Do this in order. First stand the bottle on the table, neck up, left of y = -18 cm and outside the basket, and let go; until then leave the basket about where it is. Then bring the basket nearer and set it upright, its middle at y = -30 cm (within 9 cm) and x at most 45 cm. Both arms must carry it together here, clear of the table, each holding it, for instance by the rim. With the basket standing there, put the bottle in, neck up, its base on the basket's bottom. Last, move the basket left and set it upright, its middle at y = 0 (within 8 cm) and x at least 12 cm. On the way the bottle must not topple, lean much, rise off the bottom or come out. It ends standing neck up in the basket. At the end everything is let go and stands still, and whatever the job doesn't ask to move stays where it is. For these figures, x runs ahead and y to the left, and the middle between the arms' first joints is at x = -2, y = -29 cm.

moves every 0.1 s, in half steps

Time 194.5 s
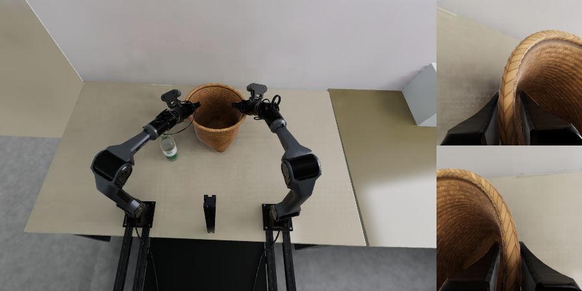C562 R532709412471572564595531508017 L472709411523562575588455511018

R499514503 L499512503
R499508503 L501506502
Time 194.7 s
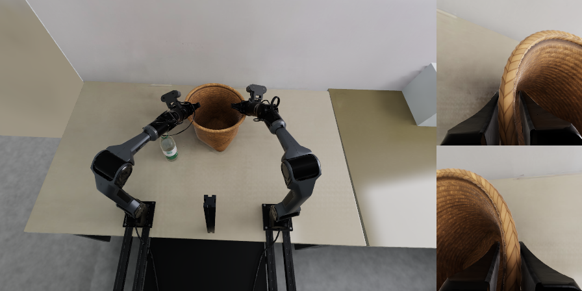C562 R532710413471570565595531509017 L472710412523561576588454510018

R498506501
R499506498498500501540 L500504500500500500540
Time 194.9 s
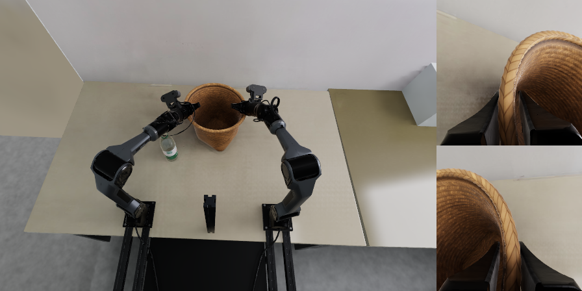C562 R532710413471570565595531509023 L472710412523560576588454510025

R499506498498500501540 L500504500498502501540
R499504498498500501540 L499506498498500501539
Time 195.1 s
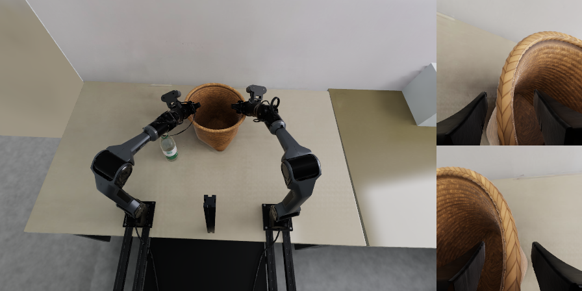C562 R532710413471570565595531509056 L473709412524560577588454509057

R498502501500500500520 L497506499498500501519
R498502501500500500507 L497506499498498501507
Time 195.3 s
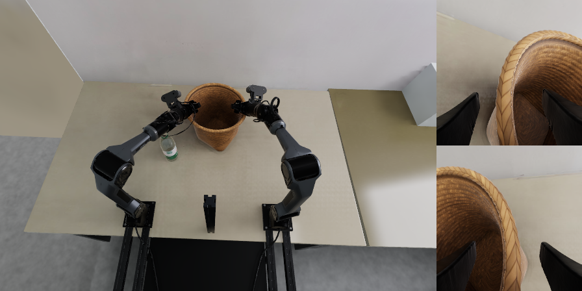C562 R532710413471570565595531509069 L473710412524560576588454508069

L497506499
L497504499
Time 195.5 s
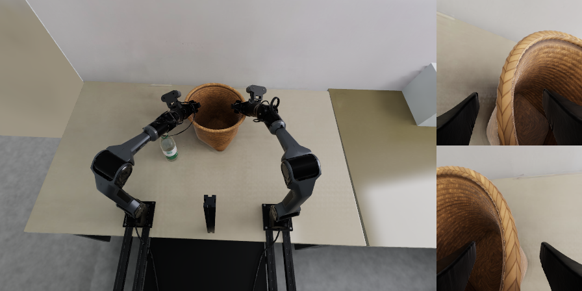C562 R532710413471570565595531509069 L473710412524560576588454509070

L497504499
L497504499
